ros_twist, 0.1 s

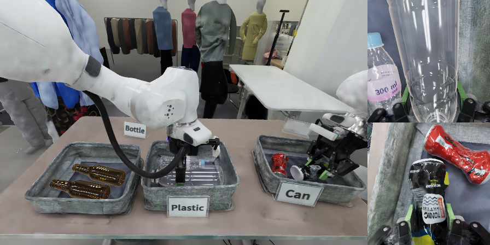R 398 -477 53, -20 41 -89, 98 14 -16, 53. L 371 5 53, -16 0 -99, -99 -1 16, 71. Camera 39 7 494, 83 -2 -56, -1 -100 3

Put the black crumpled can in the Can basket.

right_twist: {linear: {x: 0.004, y: 0.001, z: -0.017}, angular: {x: 0.00, y: 0.00, z: 0.00}}
right_gripper: {position: 0.013}
left_twist: {linear: {x: 0.001, y: -0.003, z: -0.019}, angular: {x: 0.00, y: 0.00, z: 0.00}}
left_gripper: {position: 0.031}
